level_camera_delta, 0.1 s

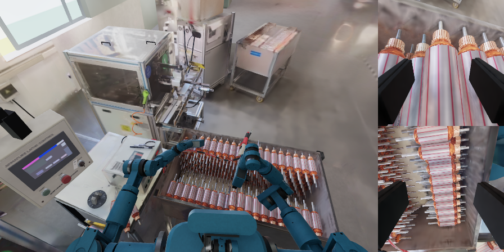R 238 967 524, -7 100 2, -38 -1 -93, 61. L 50 1102 923, 40 63 67, 92 -30 -26, 53. Camera 1202, -1 71 70, 100 2 0

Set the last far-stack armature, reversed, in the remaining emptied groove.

R500500500500500500501 L503511498499500500499
